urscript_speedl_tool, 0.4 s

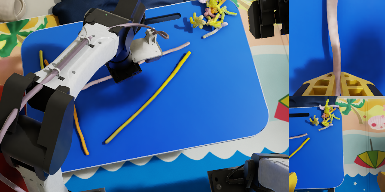R 229 544 303, -7 89 46, 99 -1 16, 94. L -82 810 301, 2 100 3, 43 2 -90, 3. Camera 847, -4 96 28, 100 4 0

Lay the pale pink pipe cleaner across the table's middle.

speedl(in_tool([0.000, 0.000, 0.000, 0.00, 0.00, 0.00]), a=5) # right
rq_move(0) # right
speedl(in_tool([-0.001, 0.003, 0.003, -0.01, -0.01, 0.01]), a=5) # left
rq_move(255) # left
